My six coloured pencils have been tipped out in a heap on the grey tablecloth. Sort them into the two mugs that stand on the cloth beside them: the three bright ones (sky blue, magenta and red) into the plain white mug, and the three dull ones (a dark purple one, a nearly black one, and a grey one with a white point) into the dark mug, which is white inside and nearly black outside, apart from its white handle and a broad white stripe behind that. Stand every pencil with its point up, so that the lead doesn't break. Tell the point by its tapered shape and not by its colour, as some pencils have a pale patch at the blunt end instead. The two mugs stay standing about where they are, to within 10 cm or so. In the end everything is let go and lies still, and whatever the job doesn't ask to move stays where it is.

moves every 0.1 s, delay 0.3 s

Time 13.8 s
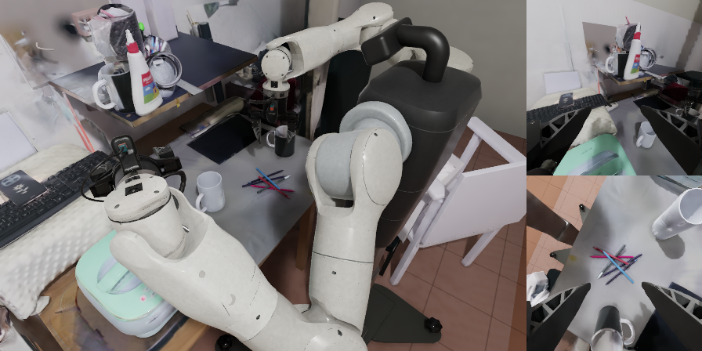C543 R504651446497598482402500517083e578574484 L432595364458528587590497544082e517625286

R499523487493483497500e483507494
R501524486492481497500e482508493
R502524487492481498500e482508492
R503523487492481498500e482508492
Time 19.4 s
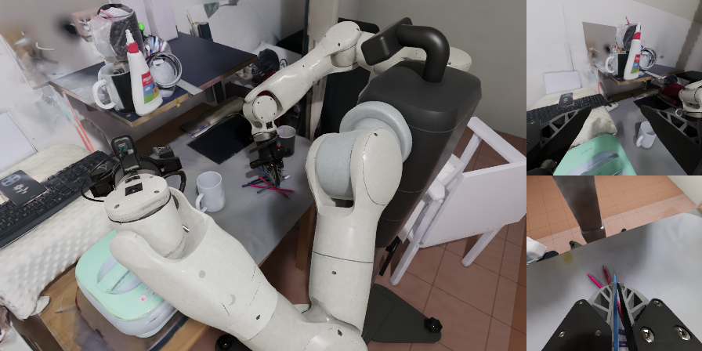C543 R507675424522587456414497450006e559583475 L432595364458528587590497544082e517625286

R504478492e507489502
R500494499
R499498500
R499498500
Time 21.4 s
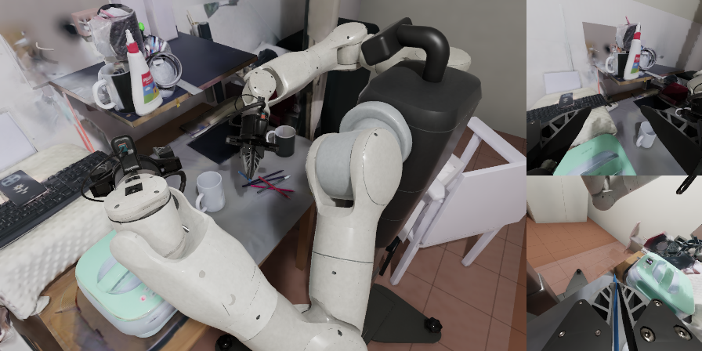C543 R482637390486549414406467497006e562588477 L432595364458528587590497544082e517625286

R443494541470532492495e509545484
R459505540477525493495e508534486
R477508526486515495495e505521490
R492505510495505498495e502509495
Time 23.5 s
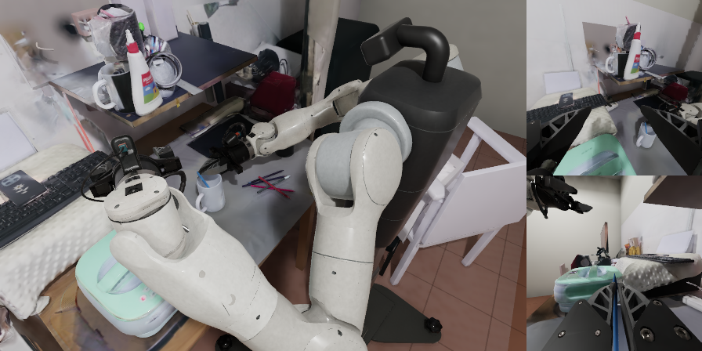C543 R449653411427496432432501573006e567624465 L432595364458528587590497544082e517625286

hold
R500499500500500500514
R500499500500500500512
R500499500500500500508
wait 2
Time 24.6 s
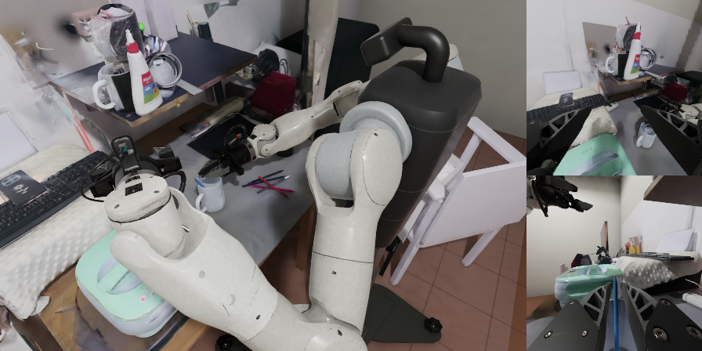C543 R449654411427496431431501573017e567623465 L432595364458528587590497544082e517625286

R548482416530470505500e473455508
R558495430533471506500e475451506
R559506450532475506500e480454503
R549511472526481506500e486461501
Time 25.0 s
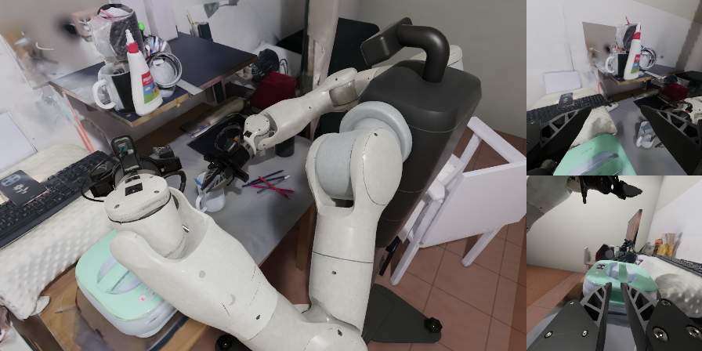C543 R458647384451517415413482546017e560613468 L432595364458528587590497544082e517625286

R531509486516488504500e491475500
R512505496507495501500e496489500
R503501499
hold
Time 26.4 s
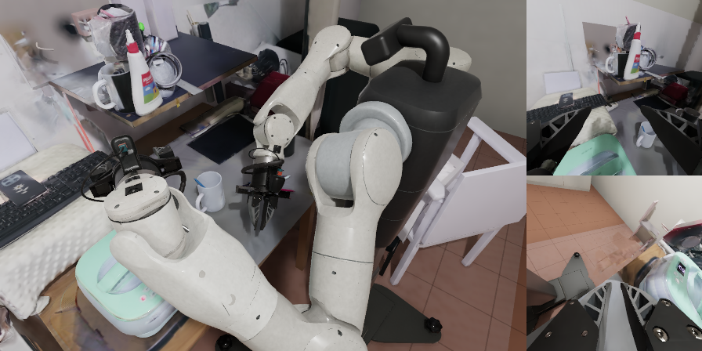C543 R494662368487576436412462472017e547581466 L432595364458528587590497544082e517625286

R525516594539485508500e499447471
R518504588533488507500e502456473
R512496568525491505500e503467477
R507494543515495503500e503480485
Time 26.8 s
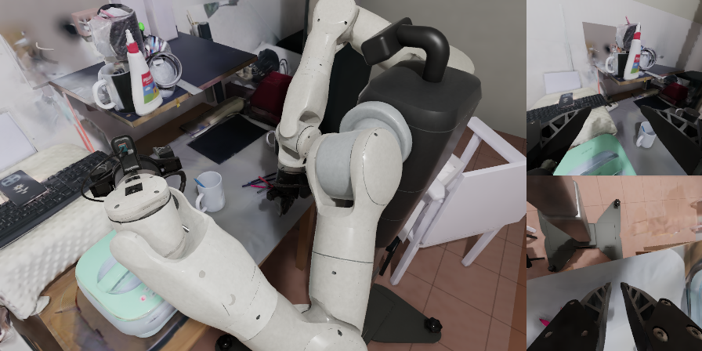C543 R510678398486598487429481432017e544560456 L432595364458528587590497544082e517625286

R503497517506498501500e502492494
R501499504
hold
hold
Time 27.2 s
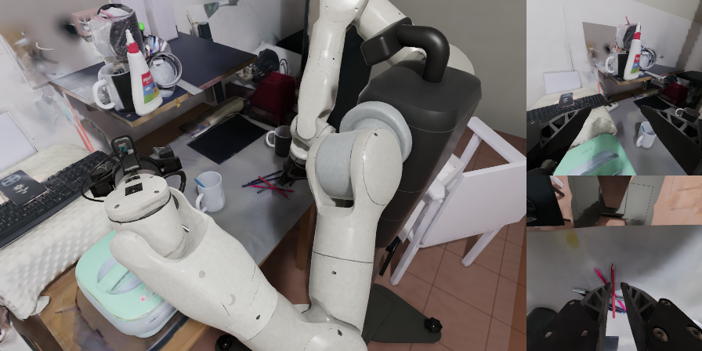C543 R514677422480597515438500422017e544548448 L432595364458528587590497544082e517625286

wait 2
R498512501e493509497
R496535503e481525490
R497542503e478531488
R500524502e488518494
R500507500
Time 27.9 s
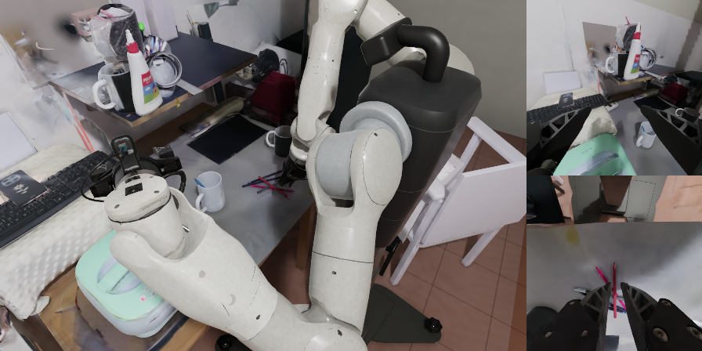C543 R513683423479596516438500421017e542550447 L432595364458528587590497544082e517625286

hold
hold
hold
hold
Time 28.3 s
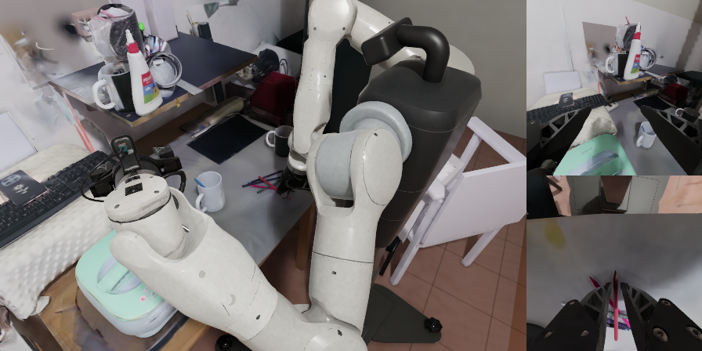C543 R513688424480597516438500421017e538555445 L432595364458528587590497544082e517625286

hold
R500500500500500500483
R500500500500500500483
R500500500500500500495
R500500500500500500495e501502505
R500500500500500500495e501502505
hold
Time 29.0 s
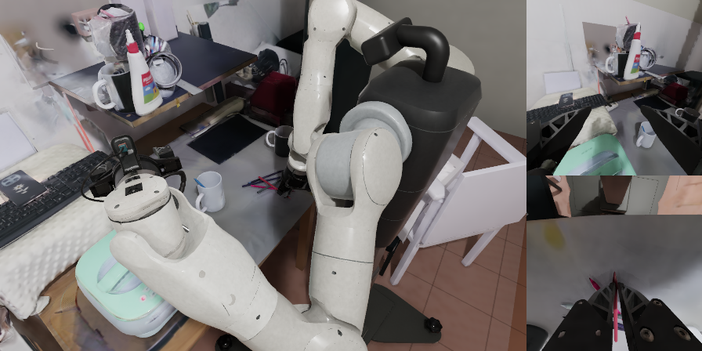C543 R513689424480597516438500421006e538556445 L432595364458528587590497544082e517625286

hold
R500488500e506491504
R499460501e521469510
R498438500e535452512
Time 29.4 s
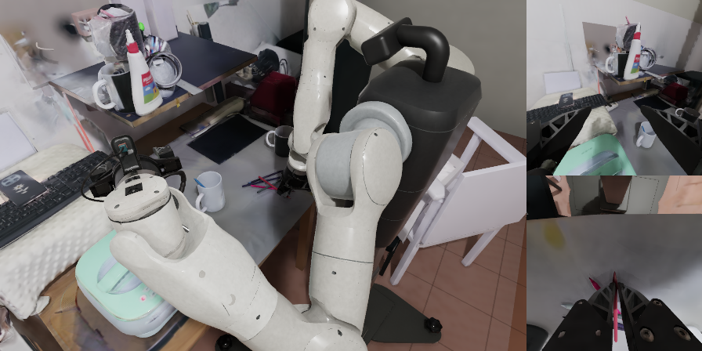C543 R513689424480597516438500421006e539555446 L432595364458528587590497544082e517625286

R497445499e532459508
R498473498e517480503
R499492500
hold
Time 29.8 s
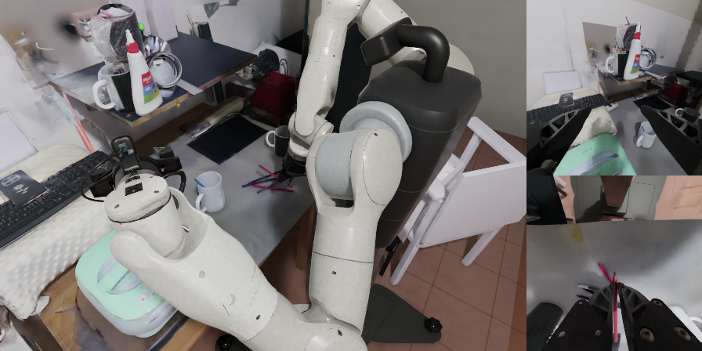C543 R513673424481597516438501422006e546545449 L432595364458528587590497544082e517625286

hold
hold
hold
hold
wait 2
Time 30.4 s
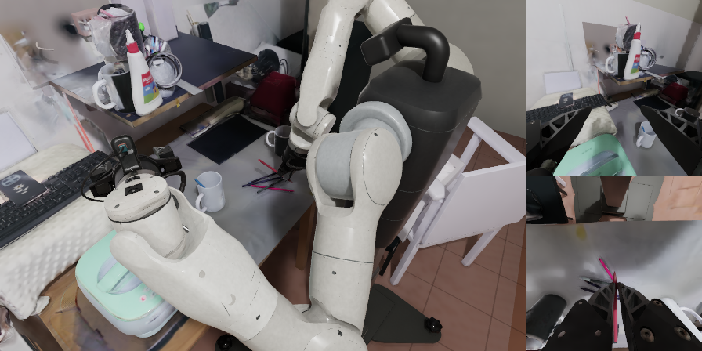C543 R513669424480597516438500422006e550541449 L432595364458528587590497544082e517625286

R500501495498500500495e500501502
R499503483492503500495e500505505
R498505465484506499495e499511511
R494503450477509499495e499516516
R489498437470513499495e500521520
R483489430465517499495e501526523
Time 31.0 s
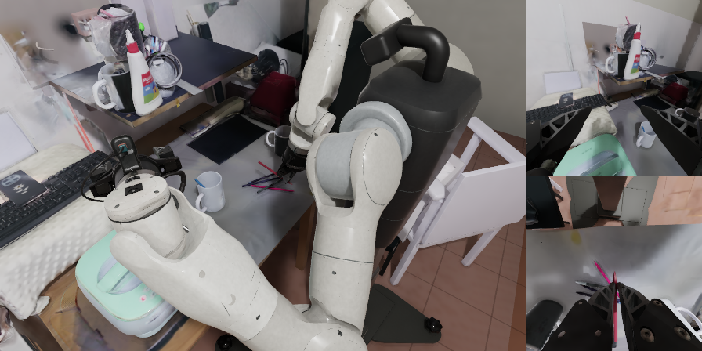C543 R513669419481598509436494424006e550542451 L432595364458528587590497544082e517625286

R474478428461520499495e502530525
R463466433459524500495e504533525
R451455446458528501495e506536525
R441447464457532501495e509538524
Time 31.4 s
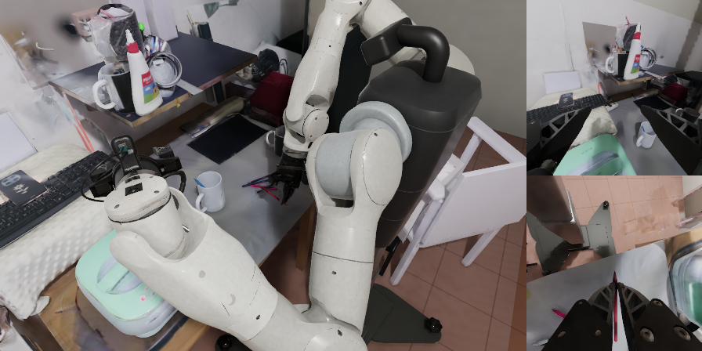C543 R507666392479593469422465448006e551551459 L432595364458528587590497544082e517625286

R434446487458535500495e511539522
R431450510461537499495e512539520
R434459532464537497495e514537517
R440469549468536497495e515534515
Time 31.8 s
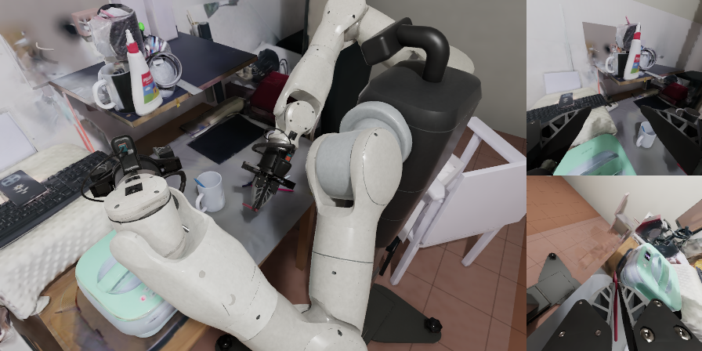C543 R486646373456560434414451513006e554565469 L432595364458528587590497544082e517625286

R449482560473535496495e515531512
R461493561477531495495e514526509
R472501556481526495495e512522507
R482505545487519496495e510516505
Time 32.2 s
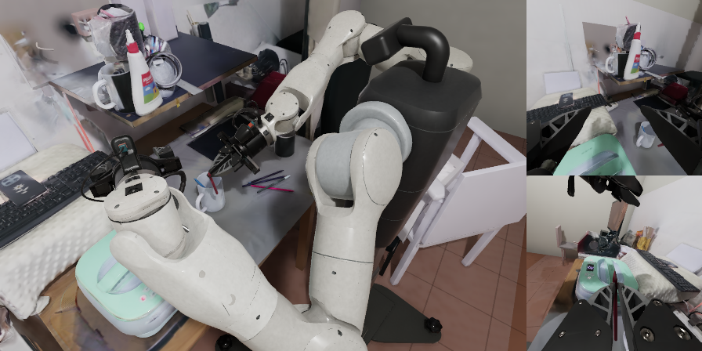C543 R459629388422530444438476574006e559578476 L432595364458528587590497544082e517625286

R491505527492511497495e506510503
R497503511497505499495e502505501
R500502503
R500502500
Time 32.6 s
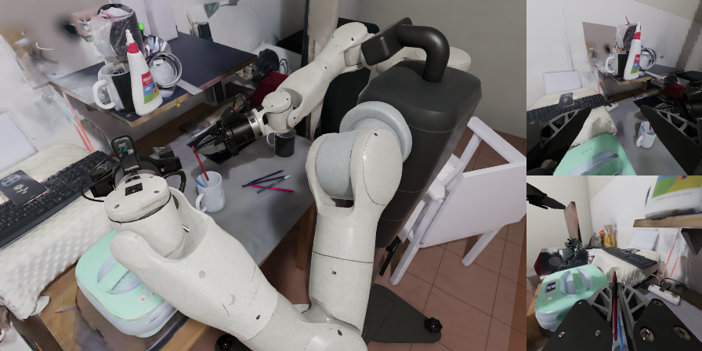C543 R449629409409524467466500594006e564586478 L432595364458528587590497544082e517625286

R500502500
R500502500
R500502500
hold
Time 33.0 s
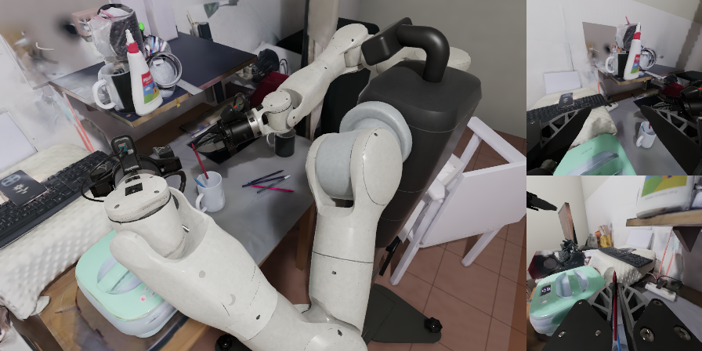C543 R448629410408524468467500595006e564587479 L432595364458528587590497544082e517625286

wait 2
R500519503e499508498
R504559507499501500495e496526494
R514593506e496540490
R519585501501499497495e497535490
R512542498e499516495
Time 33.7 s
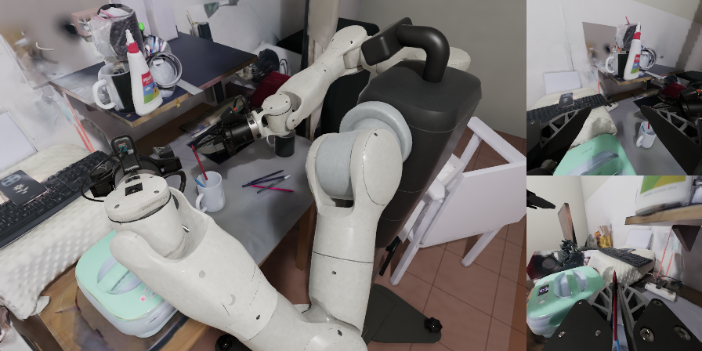C543 R448634411407522469468500595006e564589478 L432595364458528587590497544082e517625286

R503510500
hold
hold
hold
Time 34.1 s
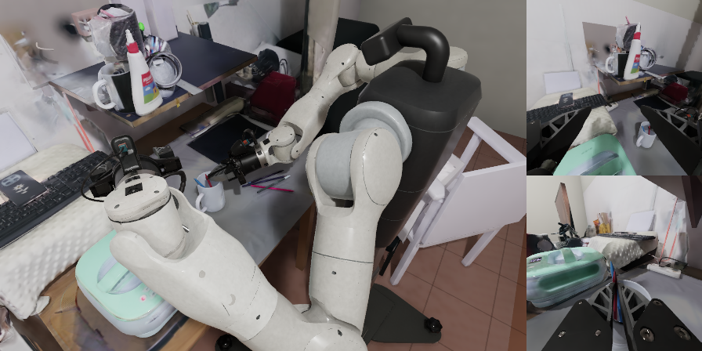C543 R453658412408524469468501595006e563600475 L432595364458528587590497544082e517625286

hold
R500499500500500500514
R500499500500500500510
R500500500500500500507
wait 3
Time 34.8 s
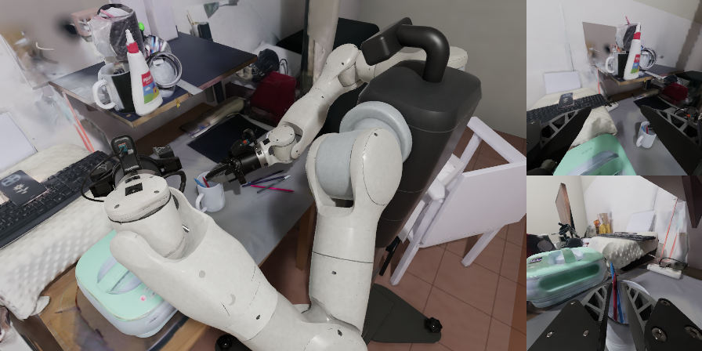C543 R453658412408524468468501595016e563600475 L432595364458528587590497544082e517625286

hold
hold
R504500502502499498500e504497503
R516501508506495495500e514489511
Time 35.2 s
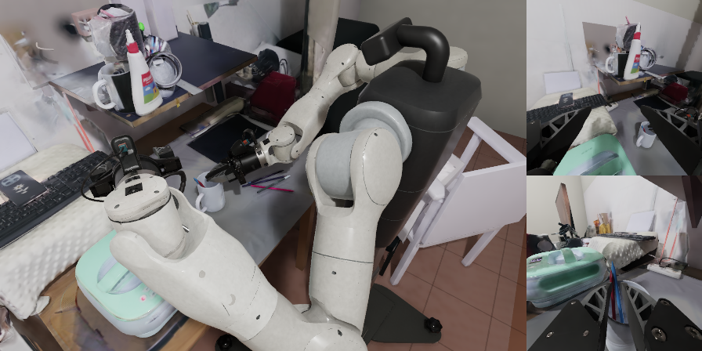C543 R453658412408524468468501595016e563599476 L432595364458528587590497544082e517625286

R528499515510492492500e526482519
R536498520512491490500e533478520
R535496517511492490500e532479517
R524495512507495494500e522486510
R510495504503498498500e510494504
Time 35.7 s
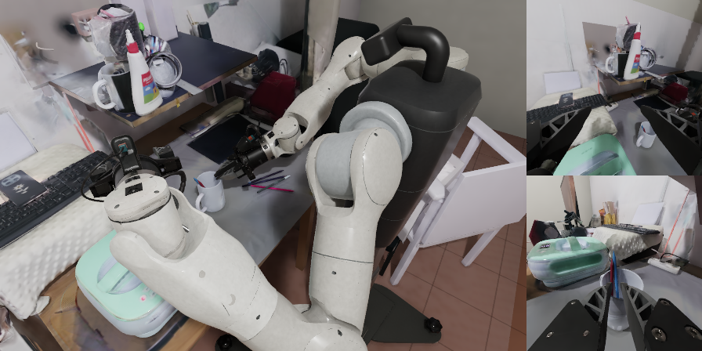C543 R462660416414536464459494591016e569595480 L432595364458528587590497544082e517625286

R502498501
hold
hold
hold
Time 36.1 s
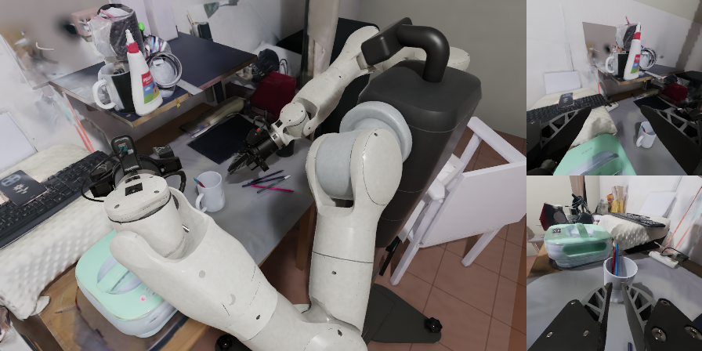C543 R470659420419546462453490588016e577590484 L432595364458528587590497544082e517625286

hold
R507506505502499497500e504497502
R528521518508494489500e514488505
R556537534514491480500e526477509
R576541547515491473500e535471509
R585534547512493471500e538473506
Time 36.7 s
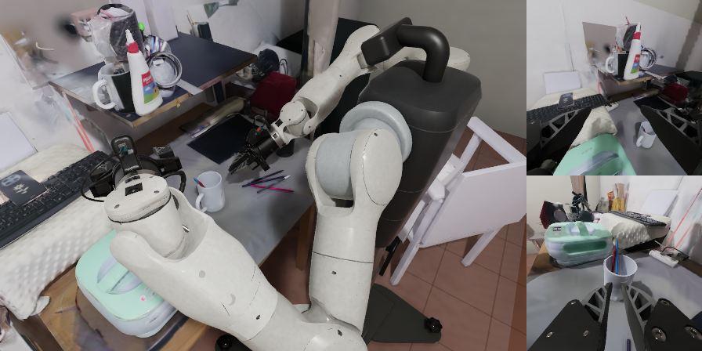C543 R473661421422550462451489586016e579589484 L432595364458528587590497544082e517625286

R576522541509497475500e534478503
R551512524505499483500e522487501
R521504509501500493500e509495500
R505500501
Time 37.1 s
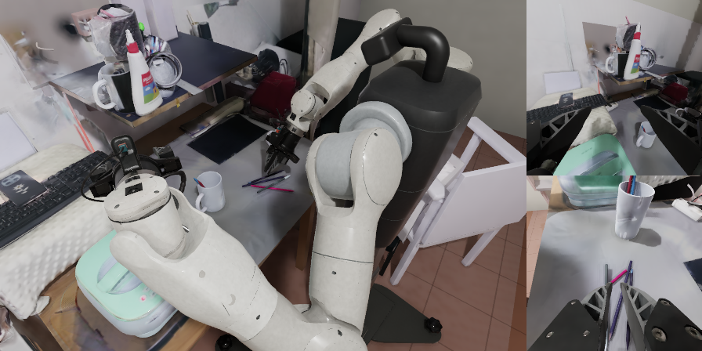C543 R503676438452581467438495578016e591580487 L432595364458528587590497544082e517625286

hold
hold
hold
hold
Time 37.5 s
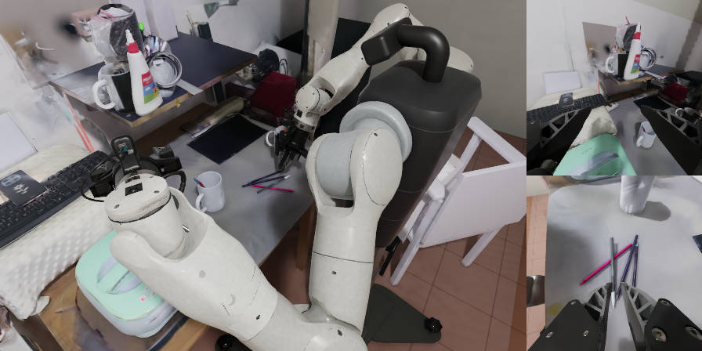C543 R512677443461587469438500578016e596577487 L432595364458528587590497544082e517625286

R499512497e491504500
R494531493e476513499
R495538491e473517498
R500523494e485511498
R501507498
hold
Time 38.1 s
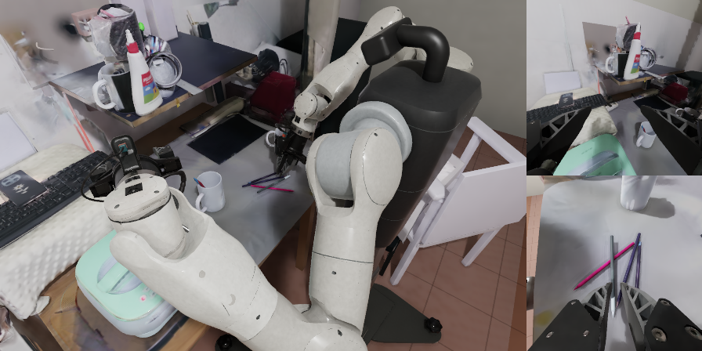C543 R510684441460586469437500578016e592579487 L432595364458528587590497544082e517625286

hold
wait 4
R500500500500501500484
R500500500500501500484
R501500500500500500495
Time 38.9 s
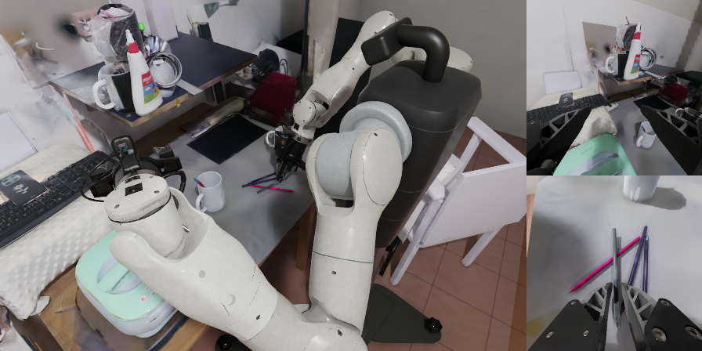C543 R510688440461586468438500578016e589581487 L432595364458528587590497544082e517625286

R501500500500500500495
R500500500500500500495
hold
R498494501501498500495e500496500
R494478504505494501495e500485500
R488456508509489502495e502470498
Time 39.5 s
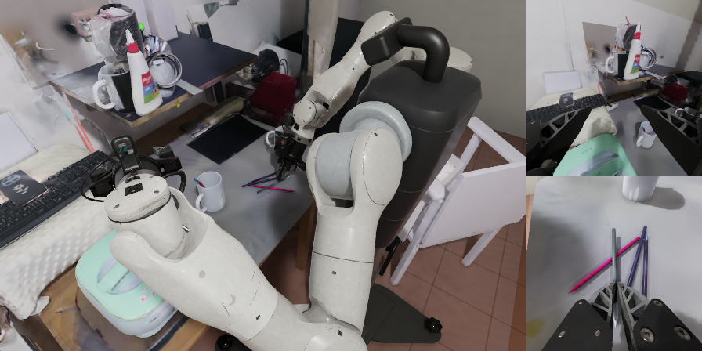C543 R510688440461586469438500578006e589580487 L432595364458528587590497544082e517625286

R486439512513485503495e504459496
R488431516517485503495e508453493
R493431517519486503495e511453490
R498437515519489503495e513458489
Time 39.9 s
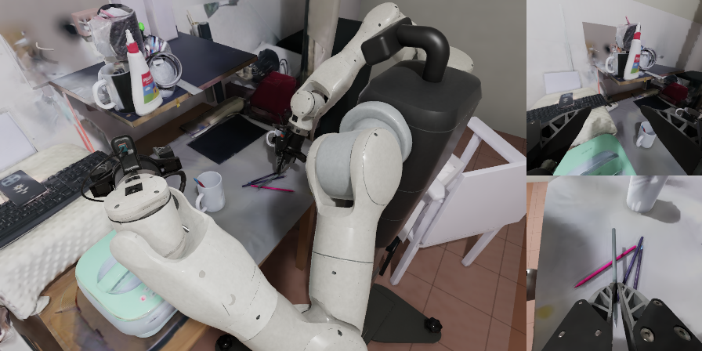C543 R508674442465590473427492568006e590571486 L432595364458528587590497544082e517625286

R501449513516492502495e512467489
R501467508511495501495e509479492
R499485505505499501495e504491497
R499496501
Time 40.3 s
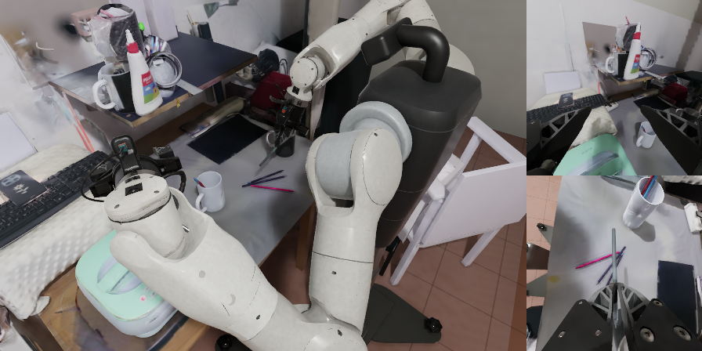C543 R508652448466594489419477553006e593557483 L432595364458528587590497544082e517625286

hold
hold
hold
hold
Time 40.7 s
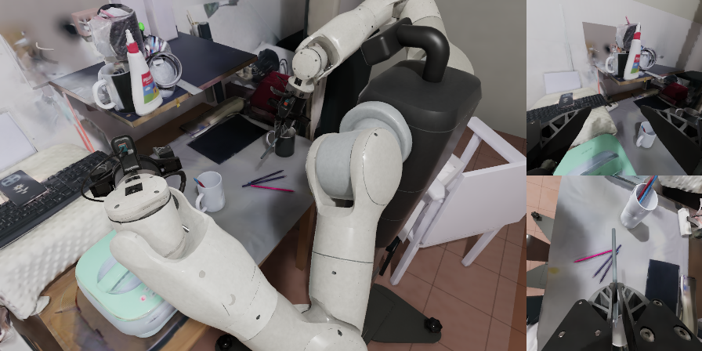C543 R508647450466594494417473550006e594552481 L432595364458528587590497544082e517625286

R498500503502498501495e499497499
R497503510509494501495e493490495
R495506520517488501495e485481489
R493506528524482501495e479473483
R493503538529477500495e477466475
R495498545532474498495e476463468
R498490552535473496495e478461462
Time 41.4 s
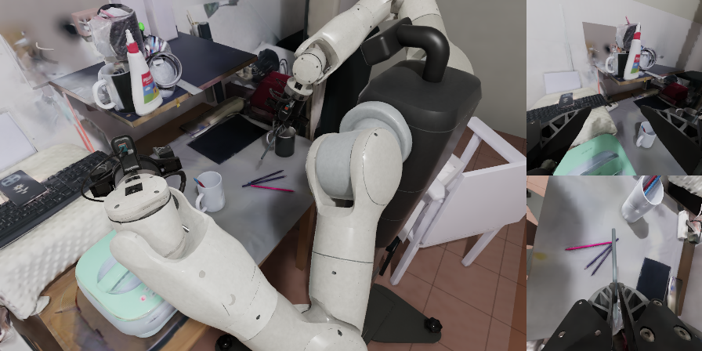C543 R506648455464593506413464533006e590547478 L432595364458528587590497544082e517625286

R501483554535474494495e480463458
R505477554533476491495e483467455
R509473552530479489495e487472456
R510472546525483489495e491478461
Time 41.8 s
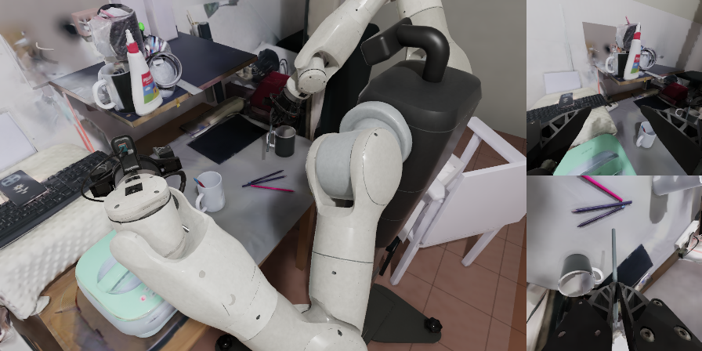C543 R503646474459584534409464479006e580533465 L432595364458528587590497544082e517625286

R510475536519488491495e494484469
R507483522512494495495e497491481
R504493509505498498495e499497492
R502499502
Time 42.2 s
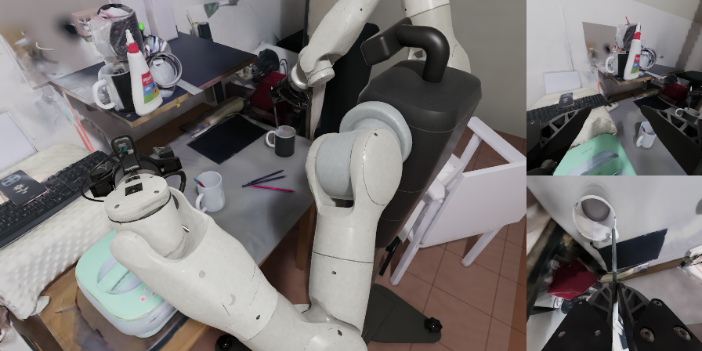C543 R506634494457572554419495442006e575523449 L432595364458528587590497544082e517625286

hold
hold
hold
hold
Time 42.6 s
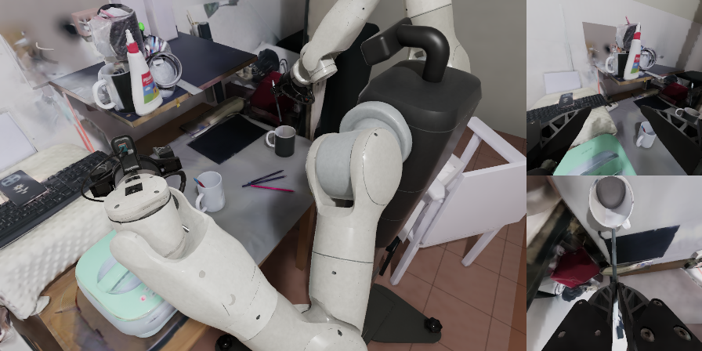C543 R507633496457571556420499440006e573522445 L432595364458528587590497544082e517625286

hold
R501511498499501500495e490504500
R504536493497502500495e467515498
R510563487497502499495e443531497
R517573483500500498495e434545494
R519566482502498497495e441548491
R517545486502498497495e462536492
R509521493e484517497
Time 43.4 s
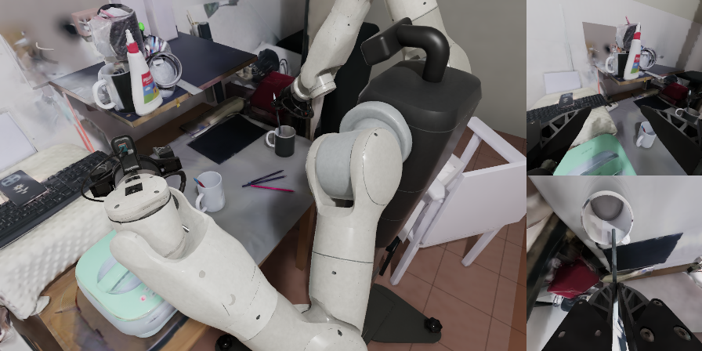C543 R509648493457571556419496442006e560528444 L432595364458528587590497544082e517625286

R503506498
hold
hold
hold
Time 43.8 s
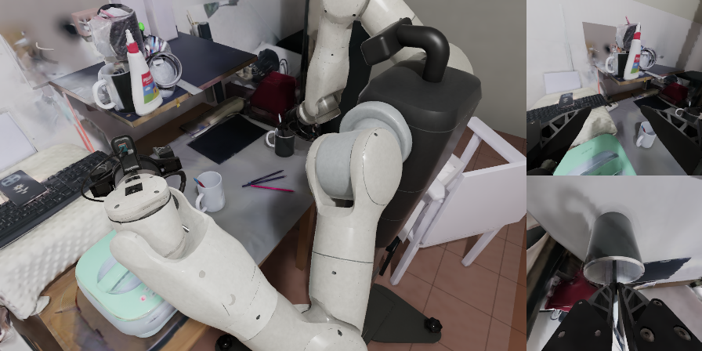C543 R513663489457570557420500440006e546540441 L432595364458528587590497544082e517625286

R501501500500500500514
R500501500500500500512
R500500500500500500509
hold
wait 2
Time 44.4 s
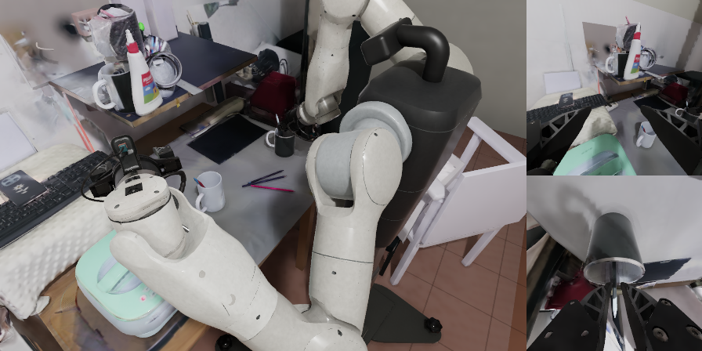C543 R513663489457570557420500440017e546540441 L432595364458528587590497544082e517625286

hold
R498501496498499499500e503496501
R493501485493497496500e511489504
R487497474489494493500e521480507
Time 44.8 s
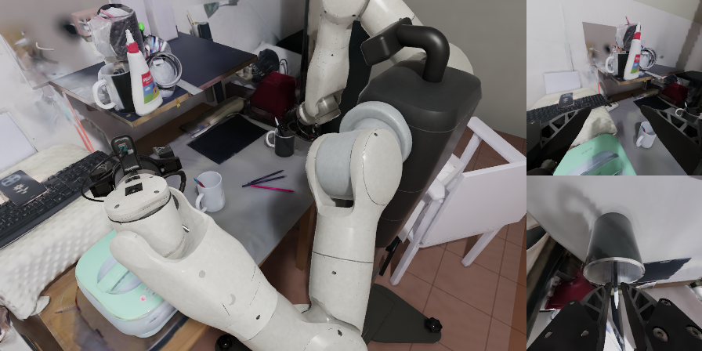C543 R513663489457570557420500440017e546540442 L432595364458528587590497544082e517625286

R481488469489490491500e528476508
R481480471493488491500e530476507
R483475479497488493500e528480506
R489481487499492495500e519487503
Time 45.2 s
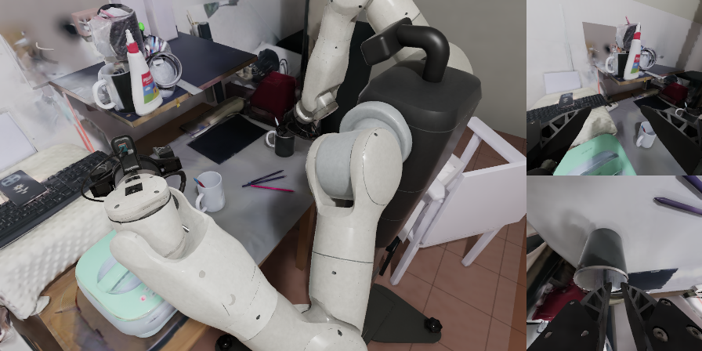C543 R511663481461580545424500435017e551536443 L432595364458528587590497544082e517625286

R494489496500497499500e509494501
R497496498
hold
hold
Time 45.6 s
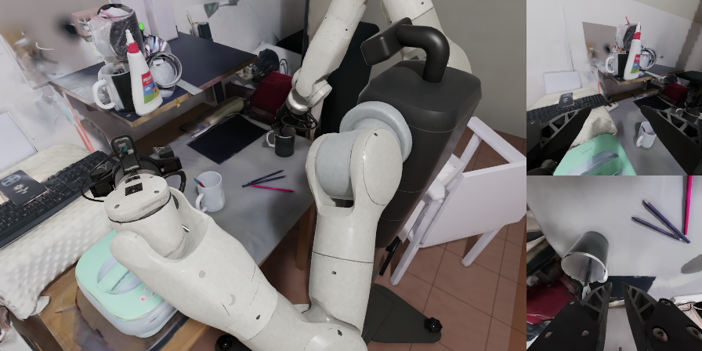C543 R506656474464586536434504425017e560529445 L432595364458528587590497544082e517625286

hold
R498504493499498498500e498502500
R497516477495493493500e491507501
R498529456491486487500e484514502
R501537440489481482500e478520502
R505538432488479480500e476524502
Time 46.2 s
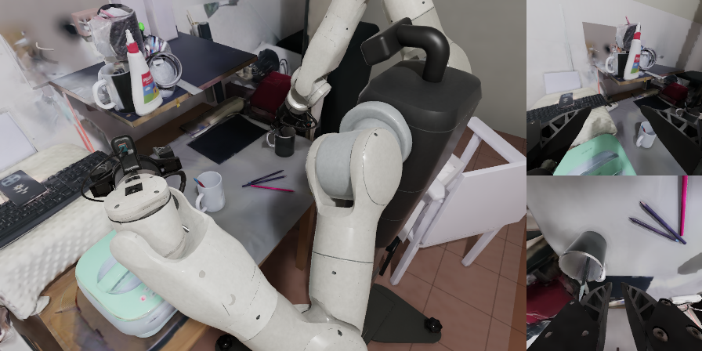C543 R506657471465587534436504423017e559530446 L432595364458528587590497544082e517625286

R509534431488479480500e476526502
R512527438489480482500e479525501
R511519451491484486500e483521500
R507511470495490491500e489514500
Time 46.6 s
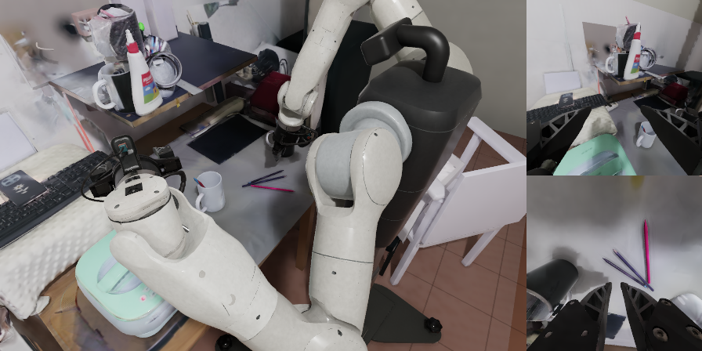C543 R507671447483598512460504408017e552537446 L432595364458528587590497544082e517625286

R503505488498496496500e495506500
R501502497
hold
hold
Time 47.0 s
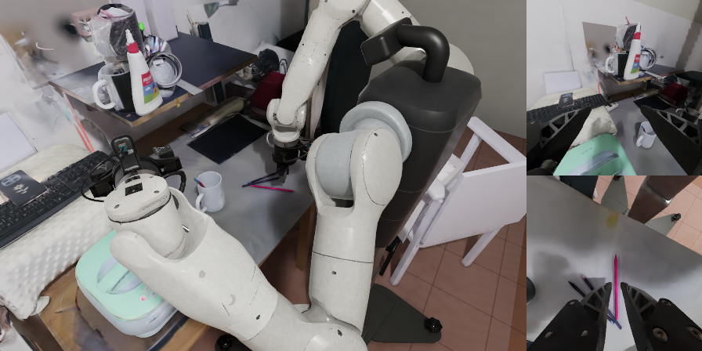C543 R511678431500600500479500402017e546544446 L432595364458528587590497544082e517625286

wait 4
R502512500e493508497
R505534498e482523492
R507540498e480527491
R506523499e489516495
R502506501
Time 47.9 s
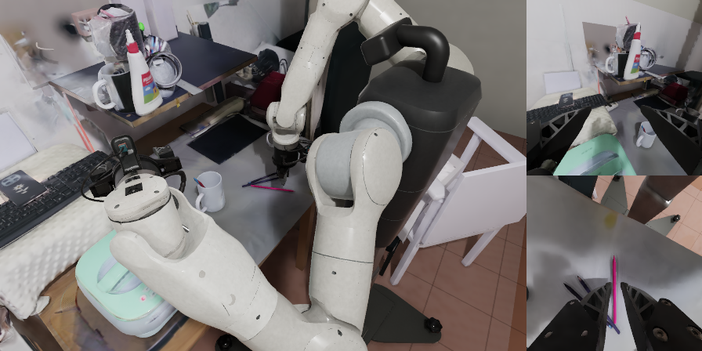C543 R511682430500600499479499402017e544546446 L432595364458528587590497544082e517625286

hold
hold
hold
hold
